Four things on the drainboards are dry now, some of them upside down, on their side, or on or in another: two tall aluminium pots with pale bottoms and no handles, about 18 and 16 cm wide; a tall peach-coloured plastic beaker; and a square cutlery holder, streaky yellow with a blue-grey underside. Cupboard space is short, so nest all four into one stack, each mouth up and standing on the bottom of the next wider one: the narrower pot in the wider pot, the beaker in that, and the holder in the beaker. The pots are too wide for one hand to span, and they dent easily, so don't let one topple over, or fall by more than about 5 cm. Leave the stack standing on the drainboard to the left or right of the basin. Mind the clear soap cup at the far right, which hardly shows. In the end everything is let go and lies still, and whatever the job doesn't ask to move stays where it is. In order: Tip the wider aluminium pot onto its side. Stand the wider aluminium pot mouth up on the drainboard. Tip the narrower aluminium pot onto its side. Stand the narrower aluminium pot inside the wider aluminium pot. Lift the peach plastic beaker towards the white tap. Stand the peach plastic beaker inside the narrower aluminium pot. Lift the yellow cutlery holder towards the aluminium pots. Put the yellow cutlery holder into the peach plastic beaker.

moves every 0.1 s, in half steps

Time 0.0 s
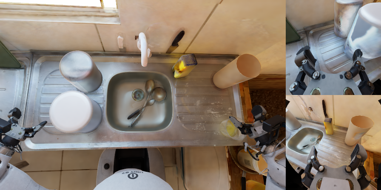C577 R614653272465528589593503535120e618649140 L389681270536529588593499462120e414702166

R482506502500496502500 L498506500502500500500
R464510502500494502500 L496514500506500501500
R424522507500486504500 L496524498510498499500
R396528510501482506500 L498528496514498498500e494478428
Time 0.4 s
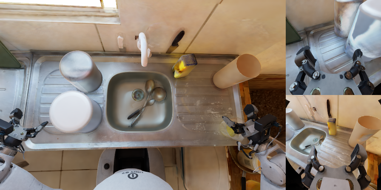C577 R604656274460527588591505541120e619649141 L389683270536523590593502463120e416702164

R372538511499476508500 L509528487518502498500e459442372
R362540512501474510500 L523540471516508498500e447420357
R357542513501474510500 L549538454513522494500e432394365
R356542511499472510500 L569532439511534493500e416374385
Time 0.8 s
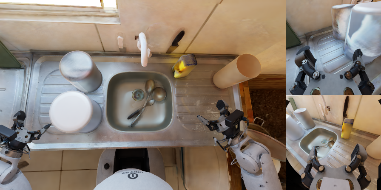C577 R581663277446523581584509553120e623649147 L391685267539512591592505460120e410692146

R354542509499472510500 L583528434505550489500e372336424
R356544509501474510500 L589526433500564486500e344314478
R355542503501474510500 L583526452496568486500e346332542
R355544501499474510500 L579526467495568489500e364364593
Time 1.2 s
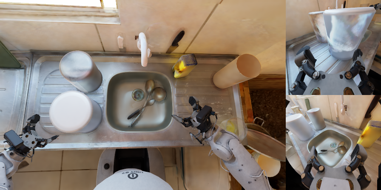C577 R553670280432517571573513567120e630647165 L405686259567503574574503433120e387665140

R354542495499476510500 L559524485495552493500e407414596
R356542493499476508500 L536520500497532494500
R357542483501478508500 L514510502500512498500
R358540478503480508500 L504502504e482470522
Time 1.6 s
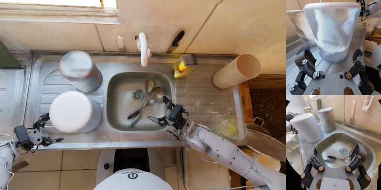C577 R520678280420509559560516578120e629645198 L414689257584500554554500416120e374654154

R357540465503482506500 Le482460520
R360536458503484506500 L504504496
R362530444505486505500 L502504498
R366526439506490503500 Le488472518
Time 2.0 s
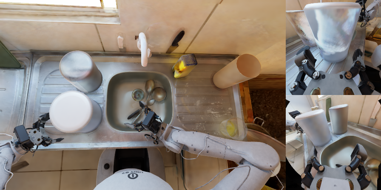C577 R496684274416504553553515583120e619649222 L414689257584500554554499416120e372650156

R365524433510490501500 Le485462524
R365520431512492499500 L502504496
R377516444512494497500
R386512455512496497500 Le490472519
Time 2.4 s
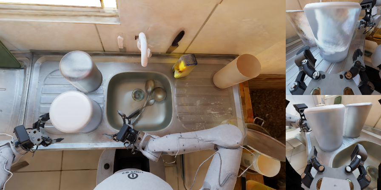C577 R468688262414501550550506586120e595660240 L414689257584500554554500416120e371646158

R417510478512498497500 Le489468525
R440506487508498497500 L504502500
R474504501
R490500497
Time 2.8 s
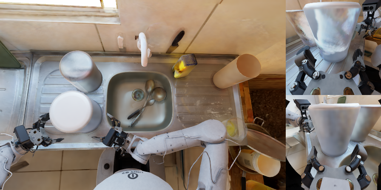C577 R458689259413500550550501587120e584664244 L414689257584501554554499416120e370643160

hold
hold
hold
hold
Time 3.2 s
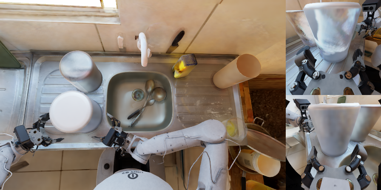C577 R458689259413500550550501587120e584664245 L414689257584501554554499416120e370642160

hold
hold
R494500503 L504500504
R489500505 L509500505
R479500511 L519502510
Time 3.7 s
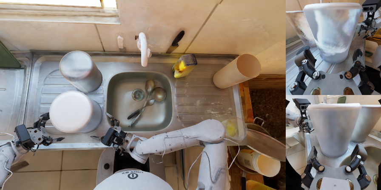C577 R456689260413500550550500587120e583664245 L415689258584500554554500416120e369642161

R472500515 L528502515
R468500516 L532500516
R470500516 L530500517
R477500511 L524500513
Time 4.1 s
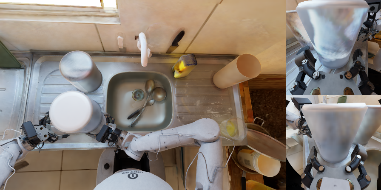C577 R451689263413500550550500587120e578665246 L420689261584500555555499416120e369641164

R485500508 L517500508
R492500503500498500478 L509500505500502500478
R496500502500498500478 L504500502500502500478
R498500502500500500486 L500500502500500500486
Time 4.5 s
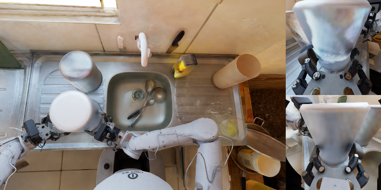C577 R449689264413500550550500587106e576665246 L422689263584500554554499416107e368641166

R496498500498500500493e502510496 L504500500500500500492
R496498498500500500493e502510496 L506500499500500500492
R498498496500498500493 L506500497500502500493
R498498496 L506500497500502498493
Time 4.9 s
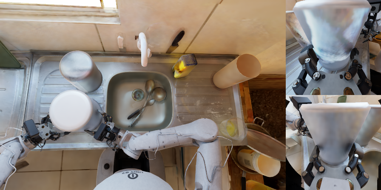C577 R449689265413501550550500587105e576666246 L422689263584500555555500416105e368641166

R498500496 L508500497500502500493
R498500496500500500504 L508500497
R498498496 L506500497
R498498496 L506500497
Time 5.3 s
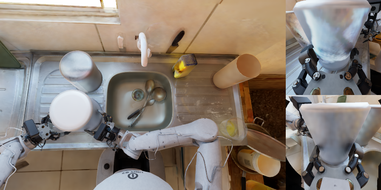C577 R449689265414501550550500586105e576666246 L422689263584500555555500416105e368641166

R498498496 L506500497498502500504
R498498496 L506500497
R498498496 L505500495
R498498496 L505500495
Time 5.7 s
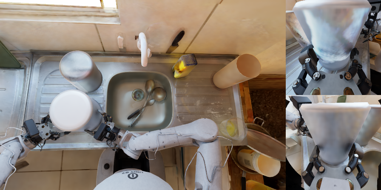C577 R449689265414501550550500586105e576666246 L422689263584501555555500416105e368641166

R498498496 L505500495
R498498496 L505500495
R497492494 L507494495
R497486494 L507486495
R503470492494498503500 L511470491496502498500
R507456489493498505500 L515454488494502499500
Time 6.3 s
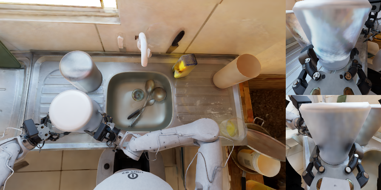C577 R449687264414502550550503586105e578665246 L422686262584503555555497416105e369641161

R509444489483496508500 L519442488484500502500
R511440487475496511500 L520436485474500505500
R509442487467496514500 L521434487469502510500
R507450489459496515500 L519440490461502513500
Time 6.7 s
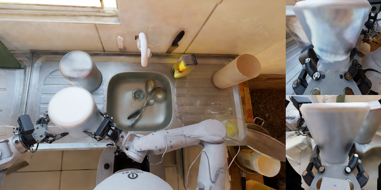C577 R451678263413507548548524584105e583665245 L424676261582520554557482420104e372638153

R505458491455496515500 L517448492457500513500e503464490
R505464493456496517500 L517456492459500513500e500476502
R505470493456496517500e516534478 L517464494457502513500
R506474497456498517500 L518468498457502513500
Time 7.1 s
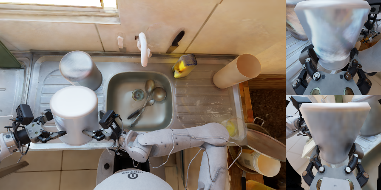C577 R453675261411515542543556571104e586670241 L426669260578544545562462431103e371633155

R506482499456498517500 L518476502457502513500
R504484502458498517500 L519478506459504513500
R504492504458498517500 L519486510459502511500
R504500504456498517500 L517494510459502511500
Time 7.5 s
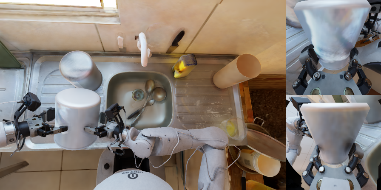C577 R454676261408519535535580549104e588676236 L427667262572564528567448448103e368635167

R502508504456498517500 L517504510457502511500
R503512508456498517500 L518510512457500511500
R503522508458498517500 L516520514455500511500
R501530508456500517500 L516530514455502511500
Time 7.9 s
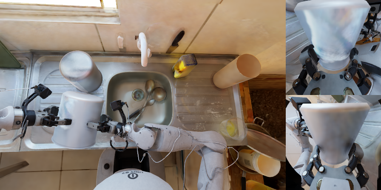C577 R454682261406520527526595520104e589683231 L429671265564576506574441467103e367632185

R501538508459500515500 L514540512457500509500
R501540508463500512500 L513544509461500507500
R501534508473500511500 L513540505468500504500e517466558
R501528508481500508500 L512534503476500503500e515464545
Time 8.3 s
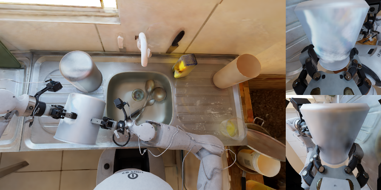C577 R454692261404520522519598496104e589688227 L430681267560579488577439483103e370628198

R499510506491500507500 L508516499486500502500
R498500504 L508506499
R500492502500500504517 L508498497498502498518
R502490500500500502517 L505496495498502498518
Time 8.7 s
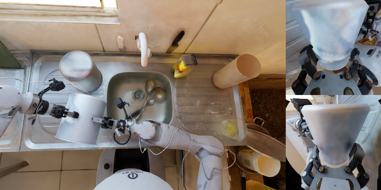C577 R454693262404518521517598493113e589688226 L431682267559579485578439485113e371626201

R502494500500500500512 L502498498500502500512
hold
hold
hold
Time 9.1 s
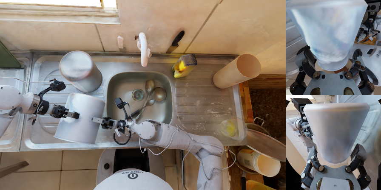C577 R454692261404518521517598493120e590688226 L431682267559579484578439484120e371626202

hold
R508498499 L490490503
R514496496 L482480504502498498500
R524496495 L470472520517496492488
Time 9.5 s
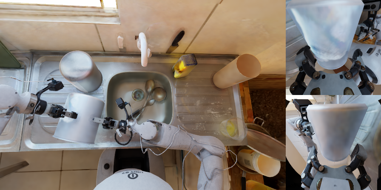C577 R456692261404518521517598494120e591688225 L429679268560579486577438482118e370626200

R529496493 L457468529531494486488
R527498493 L449482546550490480483
R519496494 L447496559564488476490
R510498497 L446514557566490480486
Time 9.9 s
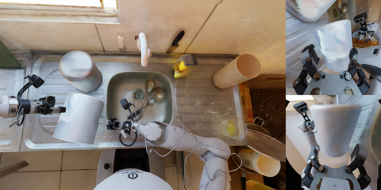C577 R461691260404518521517598494120e595686223 L421676277570570515570438465100e368630190

L448526556569490484490
L449534546567490488486
L448536536566490494490
L448532520563490501484
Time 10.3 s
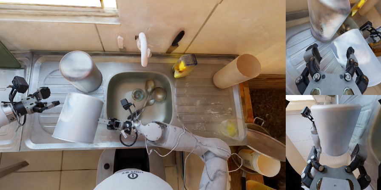C577 R461691260404518521517598494120e596686223 L409680289572544554569463438081e367635178

L447528508563490507489
L448518482564490513482
L449510462569490518488e513548420
L455496429569490524481e529568384
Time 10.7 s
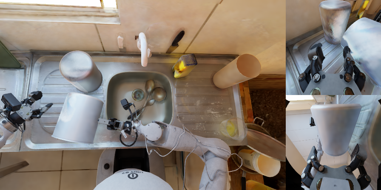C577 R461691260404518521517598493120e596686223 L399683285564522574575503434060e369641165

L467480411570490528487
L485470391564490531485
L499468375558490531491
L519468373550490532495
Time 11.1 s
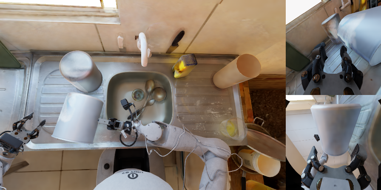C577 R461691260404518521517598493120e596686223 L397677262557501582572549450043e383653139

L534474375544490531500
L551480387541492527500e611512402
L562488398537494526500e615510420
L573496419535494522500
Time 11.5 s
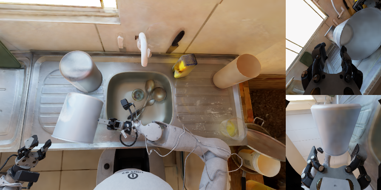C577 R461691260404518521517598493120e596686223 L407673242555489583561573469043e402656121

L575502437535494520500
L560504463526496513500
L542506481517498508500
L521504491508500503500
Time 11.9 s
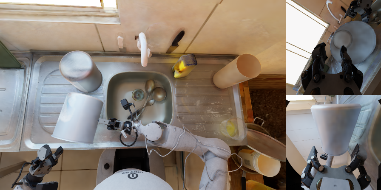C577 R461691260404518521517598493120e596686223 L420674232555479581552584487043e416658115

L504500498
hold
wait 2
L497500508
L498500516
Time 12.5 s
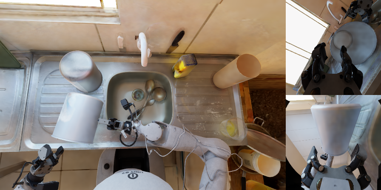C577 R461691260404518521517598493120e596686223 L420674233555478581552584487043e415659116

L498500532
L499500546
L502498554500498502500
L507498558
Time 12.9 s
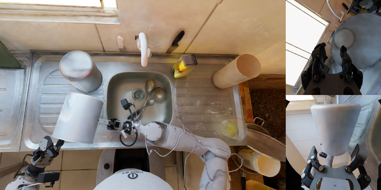C577 R461691260404518521517598493120e596686223 L419674243553479582552584488043e411664120

L512498551
L513498543
L507500527
L504502518
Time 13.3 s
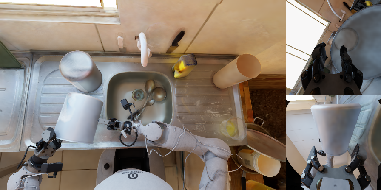C577 R461691260404518521517598493120e596686223 L421674250554479582552585488043e406668124

L501504508500500500460
L500502502500502500460
L500502500498500500471
L500502502498500500491
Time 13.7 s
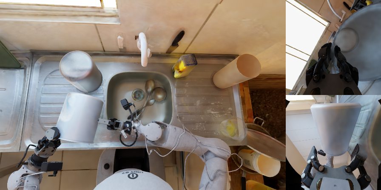C577 R461691260404518521517598493120e596686223 L421674251554478581552585488005e406669125

L500504500
hold
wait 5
L500490500
L500478500
